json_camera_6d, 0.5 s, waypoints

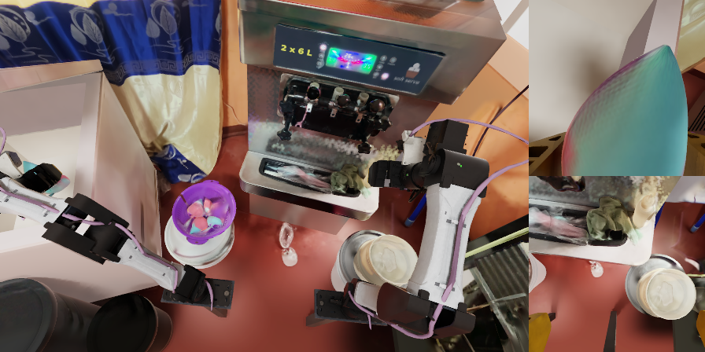R 336 6 686, 4 5 100, 99 10 -4, 94. L -631 11 763, -19 -24 95, 81 -59 1, 64. Camera 890, 2 -53 -85
{"right": {"position": [0.336, 0.006, 0.686], "rotation": [0.098, -0.994, 0.051, 0.995, 0.096, -0.042], "gripper": 0.094}, "left": {"position": [-0.631, 0.011, 0.763], "rotation": [-0.557, -0.771, -0.307, 0.809, -0.588, 0.010], "gripper": 0.064}}

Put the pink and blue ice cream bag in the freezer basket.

{"right": {"position": [0.336, 0.006, 0.686], "rotation": [0.098, -0.994, 0.051, 0.994, 0.096, -0.042], "gripper": 0.094}, "left": {"position": [-0.692, 0.020, 0.802], "rotation": [-0.647, -0.680, -0.346, 0.723, -0.690, 0.005], "gripper": 0.024}}
